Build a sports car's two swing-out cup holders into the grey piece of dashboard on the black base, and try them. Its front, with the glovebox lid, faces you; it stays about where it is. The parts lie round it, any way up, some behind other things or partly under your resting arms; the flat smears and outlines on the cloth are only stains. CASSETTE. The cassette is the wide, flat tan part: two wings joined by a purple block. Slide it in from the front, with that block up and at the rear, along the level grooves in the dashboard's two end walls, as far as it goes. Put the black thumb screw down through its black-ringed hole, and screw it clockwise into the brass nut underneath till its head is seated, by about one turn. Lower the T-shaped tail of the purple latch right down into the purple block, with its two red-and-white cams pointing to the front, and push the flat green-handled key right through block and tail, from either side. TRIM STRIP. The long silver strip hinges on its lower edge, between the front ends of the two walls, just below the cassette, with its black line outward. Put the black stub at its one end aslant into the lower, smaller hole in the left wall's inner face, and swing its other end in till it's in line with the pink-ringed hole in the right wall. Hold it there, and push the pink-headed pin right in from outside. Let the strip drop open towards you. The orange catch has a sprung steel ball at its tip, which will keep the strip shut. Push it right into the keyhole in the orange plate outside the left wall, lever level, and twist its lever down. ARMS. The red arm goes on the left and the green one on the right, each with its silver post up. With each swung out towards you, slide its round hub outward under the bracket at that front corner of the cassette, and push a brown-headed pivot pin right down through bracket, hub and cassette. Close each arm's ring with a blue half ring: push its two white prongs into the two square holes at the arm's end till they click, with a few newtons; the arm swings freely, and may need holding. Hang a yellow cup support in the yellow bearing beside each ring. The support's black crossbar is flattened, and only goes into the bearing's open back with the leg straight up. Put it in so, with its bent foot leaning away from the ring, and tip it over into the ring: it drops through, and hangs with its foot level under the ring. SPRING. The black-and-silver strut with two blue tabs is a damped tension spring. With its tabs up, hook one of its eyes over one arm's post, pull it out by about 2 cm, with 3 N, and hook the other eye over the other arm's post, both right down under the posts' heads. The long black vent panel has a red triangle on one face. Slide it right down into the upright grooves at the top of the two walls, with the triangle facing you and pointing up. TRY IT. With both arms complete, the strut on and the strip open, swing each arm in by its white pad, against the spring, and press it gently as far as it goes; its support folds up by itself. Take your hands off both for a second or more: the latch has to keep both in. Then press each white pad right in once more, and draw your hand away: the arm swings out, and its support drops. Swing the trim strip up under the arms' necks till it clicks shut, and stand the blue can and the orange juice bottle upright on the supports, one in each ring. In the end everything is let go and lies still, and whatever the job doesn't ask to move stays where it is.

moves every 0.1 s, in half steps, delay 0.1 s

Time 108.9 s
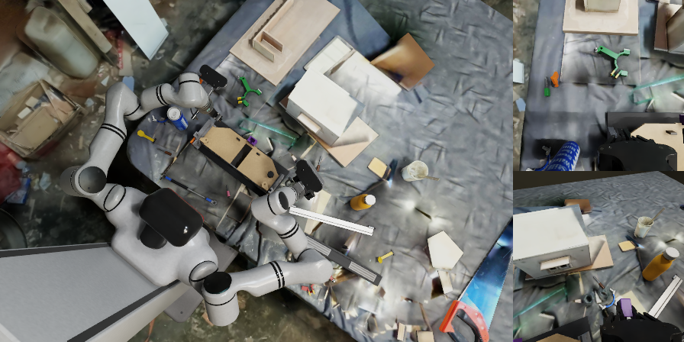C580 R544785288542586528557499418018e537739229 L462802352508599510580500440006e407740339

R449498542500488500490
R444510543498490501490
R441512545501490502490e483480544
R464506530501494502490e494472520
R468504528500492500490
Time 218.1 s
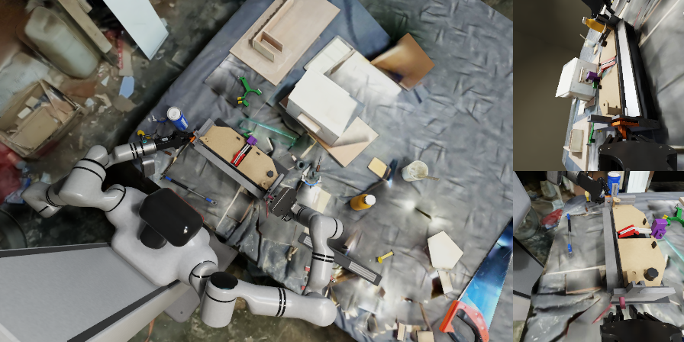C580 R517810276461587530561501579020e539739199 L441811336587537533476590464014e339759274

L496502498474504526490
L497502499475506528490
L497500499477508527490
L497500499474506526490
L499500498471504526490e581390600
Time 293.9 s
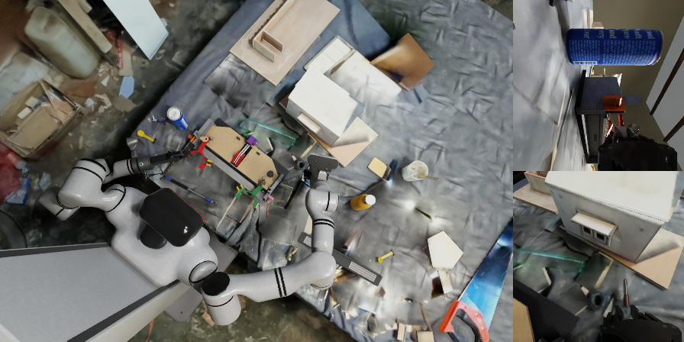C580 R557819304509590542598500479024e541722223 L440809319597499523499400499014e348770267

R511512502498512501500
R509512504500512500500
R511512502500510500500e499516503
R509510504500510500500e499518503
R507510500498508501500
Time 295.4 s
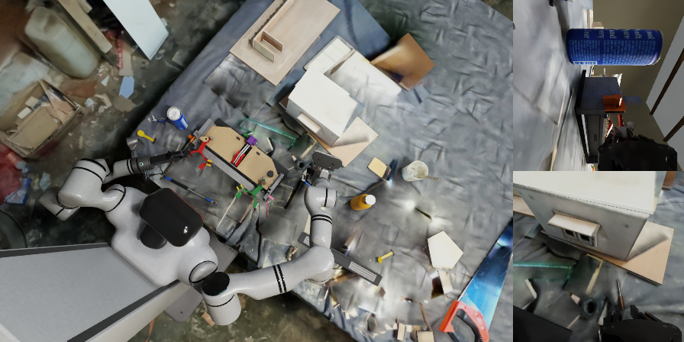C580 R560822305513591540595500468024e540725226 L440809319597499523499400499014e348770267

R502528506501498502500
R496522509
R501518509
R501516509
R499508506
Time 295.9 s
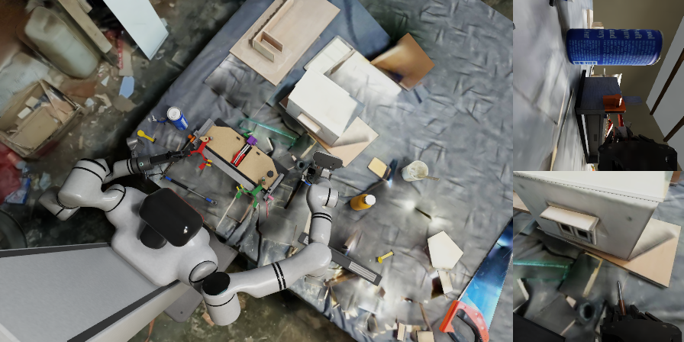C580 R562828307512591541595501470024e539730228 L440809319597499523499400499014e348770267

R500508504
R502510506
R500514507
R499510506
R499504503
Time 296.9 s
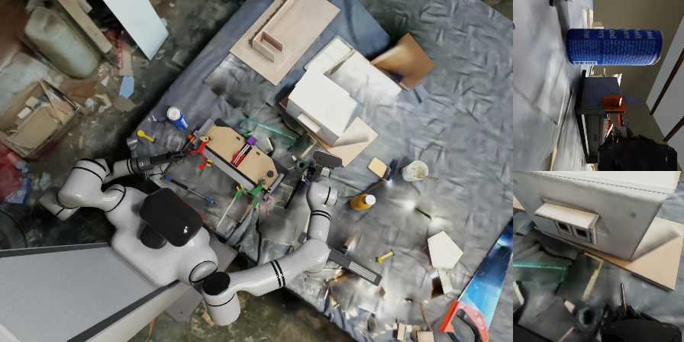C580 R562831309512590541595501469010e538733229 L440809319597499523499400499014e348770267

R499502498497498499491
R499502498498500501491
R498504497
R498504497
R498502497
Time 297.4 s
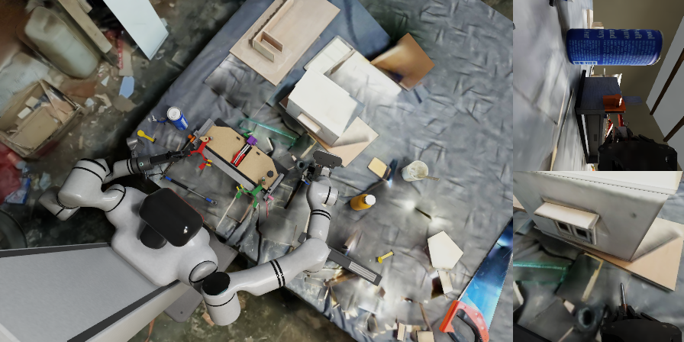C580 R562831309512590541595501469010e538733230 L440809319597499523499400499014e348770267

R498502497
R498502497
R498502497
R498502497
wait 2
R499482498
R497460499
R478448510496508509491
R453450516493518519491
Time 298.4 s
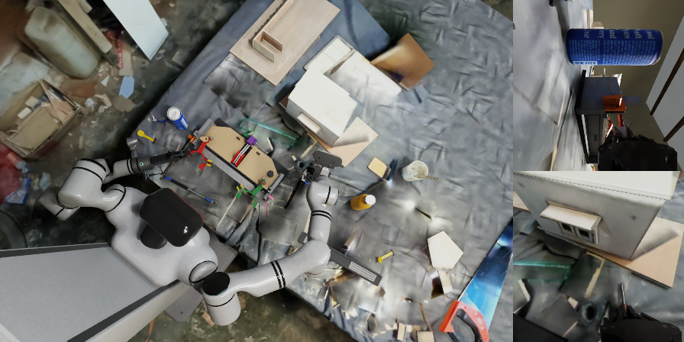C580 R560827307511592539595503468010e538730230 L440809319597499523499400499014e348770267

R439454520491520523491
R439456520491520523491
R460468519495514515491
R456470516494512516491
R446466516491518520491
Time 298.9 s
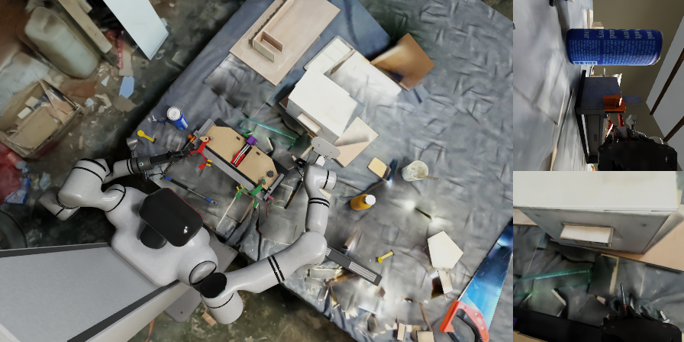C580 R547818310499596530586516452010e536724236 L440809319597499523499400499014e348770267

R454470520495512515491
R454470517494512516491
R446466516492520521491
R452470519496512517491
R455472515494512516491
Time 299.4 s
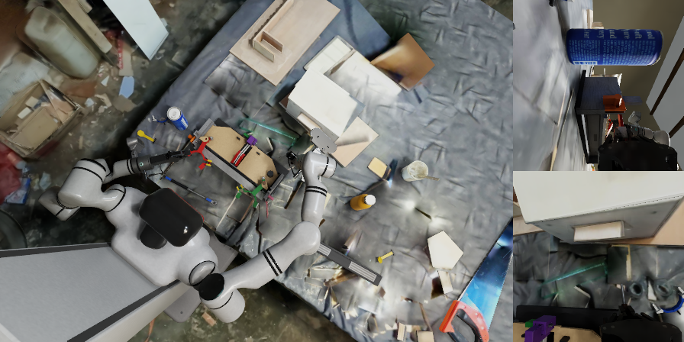C580 R534811312487596523574525438010e532722243 L440809319597499523499400499014e348770267

R446466516491518520491
R451472517496512517491
R453472516495514518491
R446466516490520521491
R451472517494512516491
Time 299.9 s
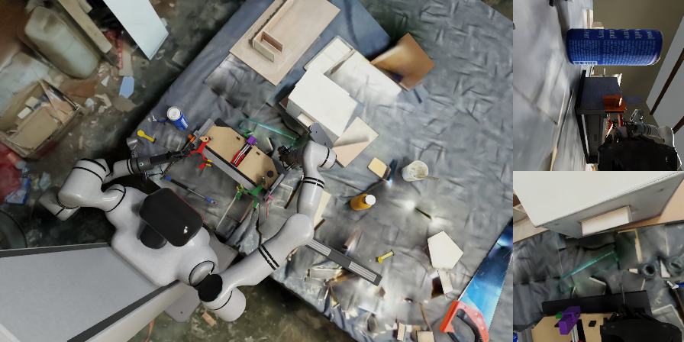C580 R523805314475595518559530425010e528721249 L440809319597499523499400499014e348770267

R450472515496512517491
R443466515492518521491
R455472515494512516491
R452474514494512516491
R441466516492520521491
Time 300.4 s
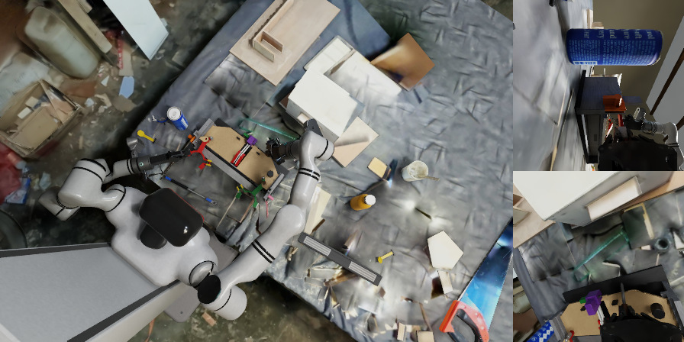C580 R510798316462591516543532416010e523720254 L440809319597499523499400499014e348770267

R452472514495514518491
R455472512494512516491
R443466515491518520491
R450472515496512517491
R455472512496512517491
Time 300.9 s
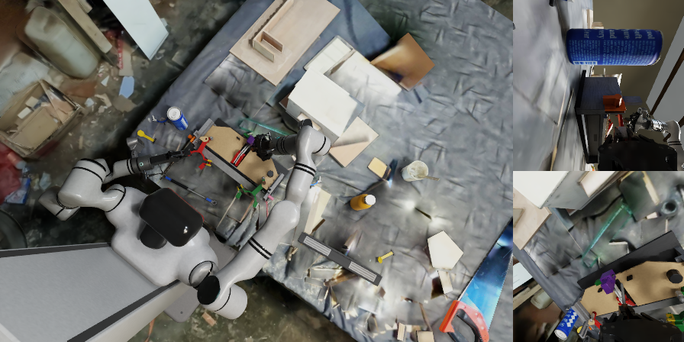C580 R497791319449585516524531408010e520720257 L440809319597499523499400499014e348770267

R445464514492520521491
R459472514495514515491
R461472513495512515491e500510500
R447464517492520521491e507512496
R458478508494512516491
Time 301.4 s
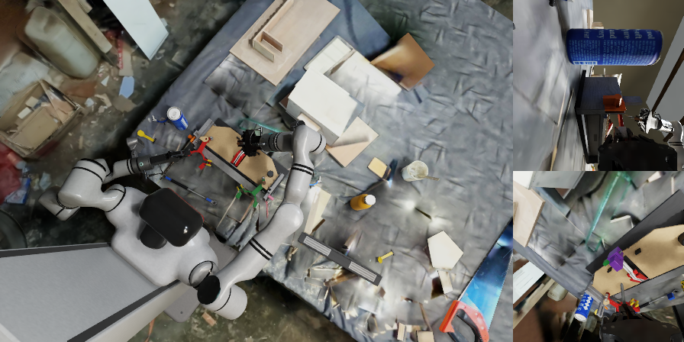C580 R485783321438577518505527404010e521721256 L440809319597499523499400499014e348770267

R460476511494514516491
R444466517492520521491
R458472513496512517491
R463490517495516518491
R446496523492522524491
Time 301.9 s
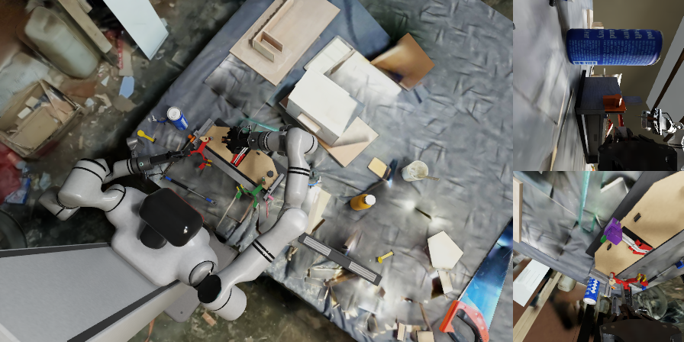C580 R473778323430568521488518402010e523724254 L440809319597499523499400499014e348770267

R436516522491520527491
R447532522492518521491
R459532517494516516491
R468526516495512515491
R475524513496510512491
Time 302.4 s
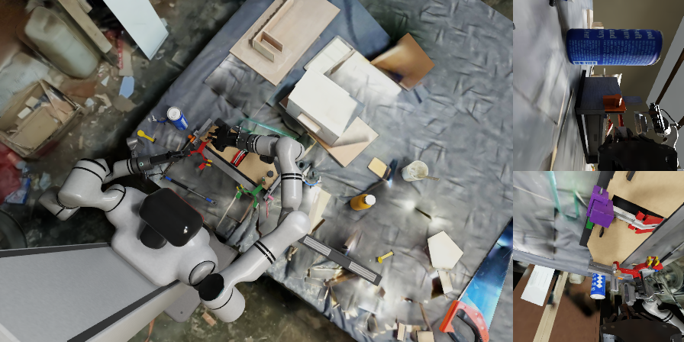C580 R460783328422556529470507405010e524733252 L440809319597499523499400499014e348770267

R480522513496508509491
R483516511497506507491
R487512509499506506491
R491510508499504506491
R491510508499504506491
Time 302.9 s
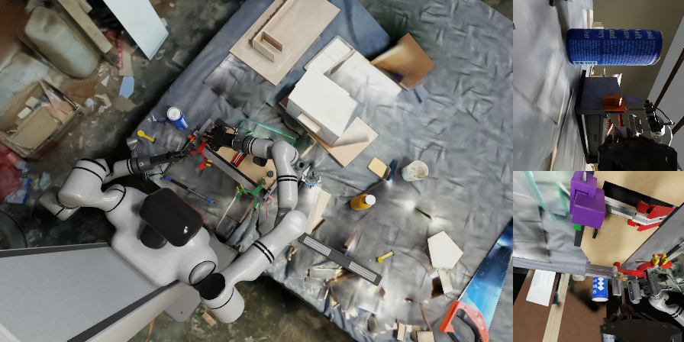C580 R456788330420551532464502407010e523739252 L440809319597499523499400499014e348770267

R489510509500504504491
R490508506500504504491
R492506505
R496502505
R499500506
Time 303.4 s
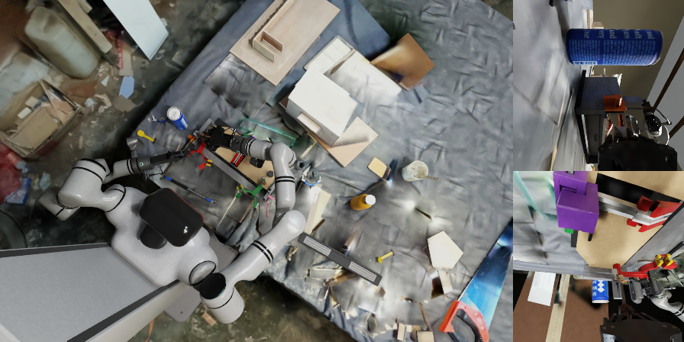C580 R454790330419549533462500407010e522742252 L440809319597499523499400499014e348770267

R502500506
R502498506
R500498504
R500498504
R500498504
R500498504
R500498504
R500498504
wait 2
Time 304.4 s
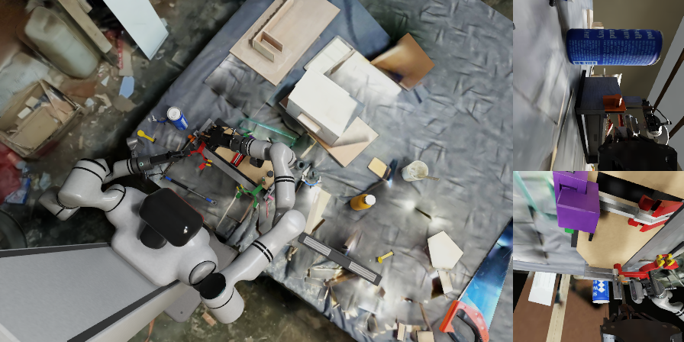C580 R454790331419549533462500408010e521742252 L440809319597499523499400499014e348770267

hold
R502508503499502503491
R503516505
R499516503
R498512501
R499512498
R499508498
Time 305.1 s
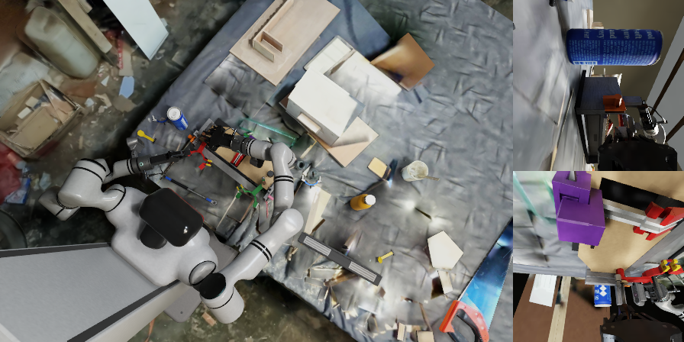C580 R454794332419548534461499408010e520744252 L440809319597499523499400499014e348770267

R500510500
R500514500
R500510500
R500504500
hold
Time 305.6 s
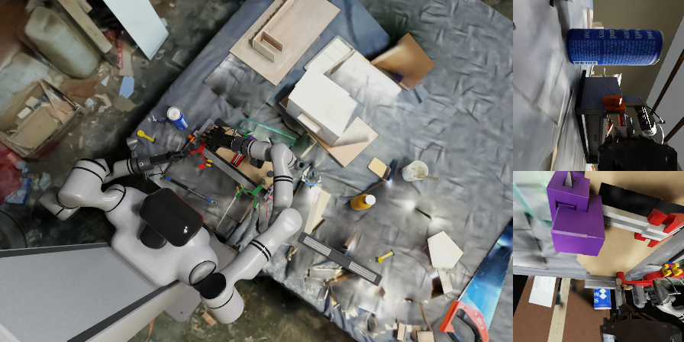C580 R454795332419548534461499408010e519745253 L440809319597499523499400499014e348770267

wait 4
R500512500
R500522500
R500528500
R500522500
R500518500
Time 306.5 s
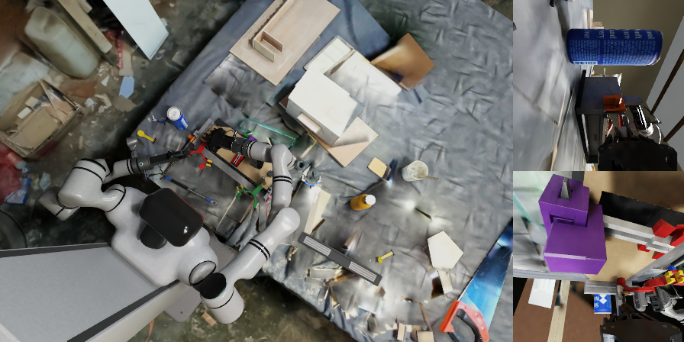C580 R454799332419548534461499408010e517747253 L440809319597499523500400499014e348770267

R500516500
R500516500
R500516500
R500512500
R500508500
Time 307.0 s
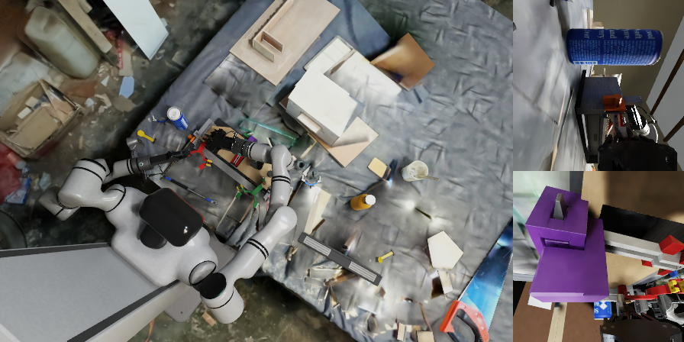C580 R454802332419547534461499408010e516748254 L440809319597499523500400499014e348770267

R500508500
R500508500
R500508500
R500508500
R500508500
R500508500
R500508500
R500508500
R500508500
R500508500
R500508500
R500508500
R500510500500500500491
R498512501
R498512501
R500512500
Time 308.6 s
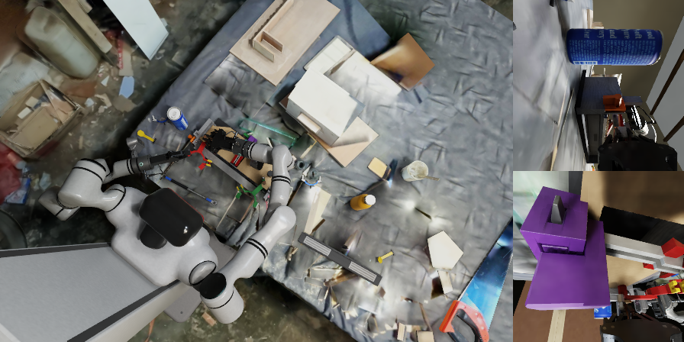C580 R454802332418546534461499408010e515749254 L440809319597499523500400499014e348770267

R500512500
R500512500
R500512500
R500512500
R500512500
R500512500
R500512500
R500512500
R500512500
R500512500
R500512500
R500502500
R500492500
R500494500
R500496500
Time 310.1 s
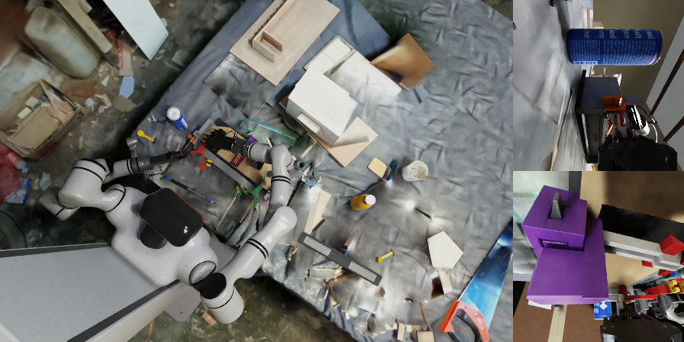C580 R454802332419547534461499408010e515748254 L440809319597499523499400499014e348770267

R500496500
R500496500
R500496500
R500496500
R500496500
R500496500
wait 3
R500500500
R500504500
R500508500
R500512500
R500512500
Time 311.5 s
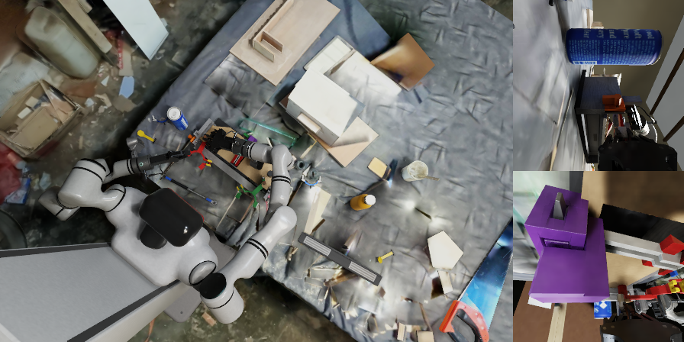C580 R454802332418547534461499408010e515748254 L440809319597499523499400499014e348770267

R500510500
R500510500
R500510500
R500510500
R500508500
R500508500
R500508500
R500508500
R500508500
R500508500
R500508500
R500508500
R498510501
R497512499
R497512499
R498512501
R498510501
R497510499
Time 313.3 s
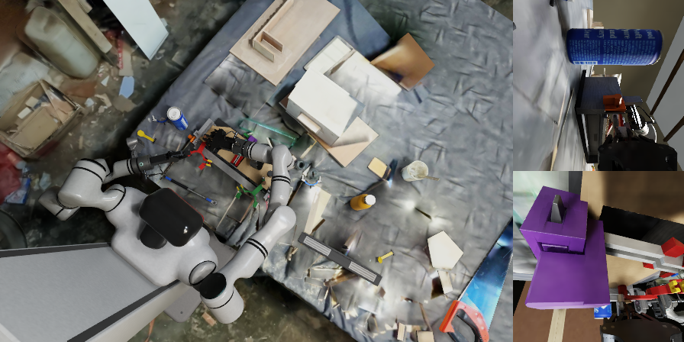C580 R454802332418546534461499408010e515749254 L440809319597499523500400499014e348770267

R497512499
R498512501
R498510501
R497510499
R497512499
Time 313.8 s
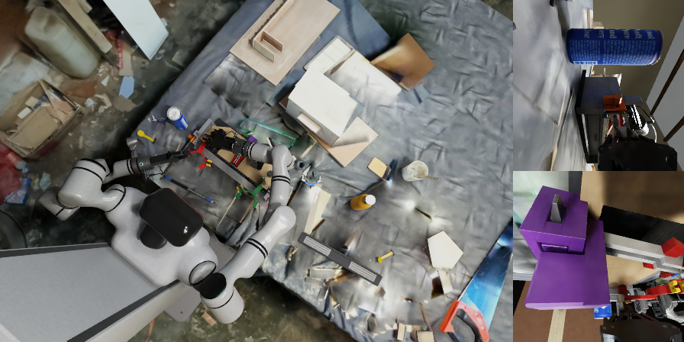C580 R454802332418546534461499408009e515749254 L440809319597499523500400499014e348770267

R498512501
R498510501
R497510499
R497512499
R500502500
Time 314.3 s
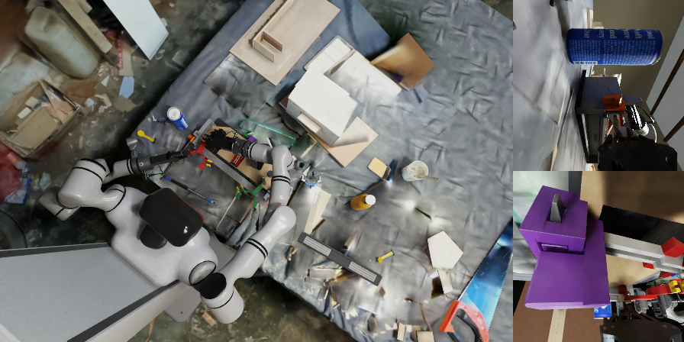C580 R454802332418546534461499408009e515749254 L440809319597499523500400499014e348770267

R500492500
R500494500
R500496500
R500496500
R500496500
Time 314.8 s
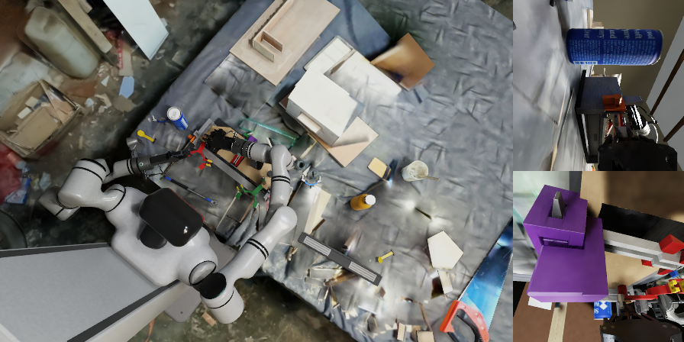C580 R454802332419548534461499408010e516748254 L440809319597499523499400499014e348770267

R500496500
R500496500
R500496500
R500496500
R500496500
R500496500
R499496498
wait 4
R497506499502500503491
R497510499
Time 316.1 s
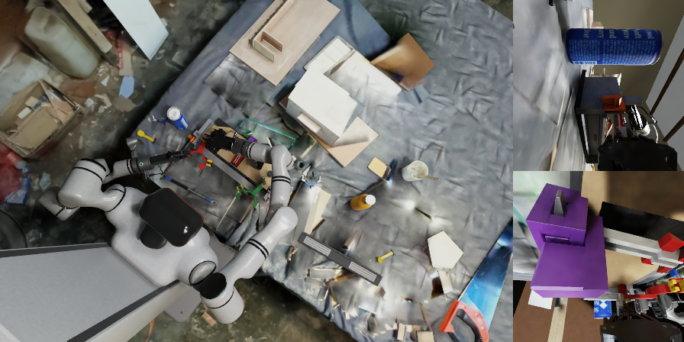C580 R454802332419547534461500408010e516748253 L440809319597499523499400499014e348770267

R497510499
R497508499
R497508499
R497508499
R497508499
R497508499
R497508499
R497508499
R497508499
R497508499
R497508499
R497508499
R497508499
R498510501
R498512501
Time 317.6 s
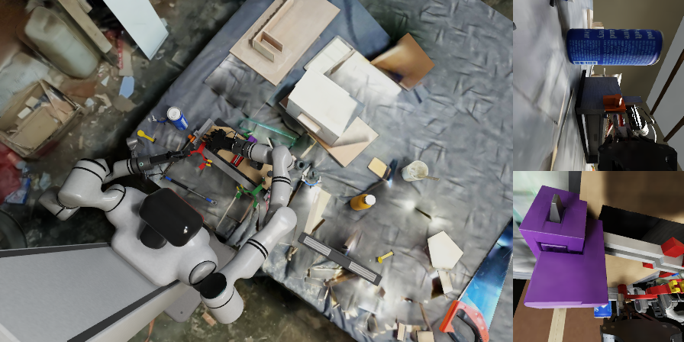C580 R454802332418545535461500408010e515749253 L440809319597499523499400499014e348770267

R498512501
R498510501
R498510501
R498510501
R498510501
R498510501
R498510501
R498510501
R498510501
R498510501
R498510501
R498510501
R498510501
R498510501500500500514 L500498500500502500514
R498510501500500500510 L500498500500502500509
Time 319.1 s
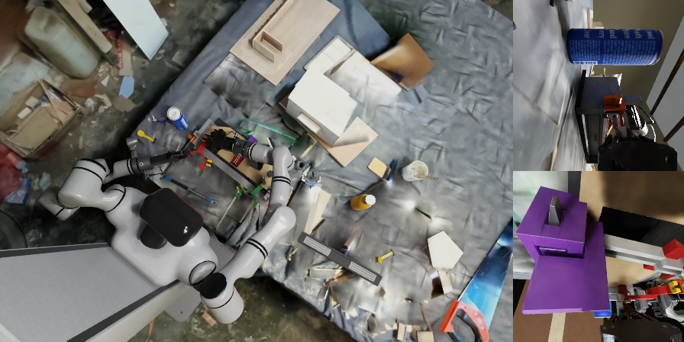C580 R454802332417545534461499408010e515749254 L440809319597499523499400499015e348770267

R498510501499500498507 L499500498500500500507
R503508501 L496502498
R503508501
R502508499
R502506499
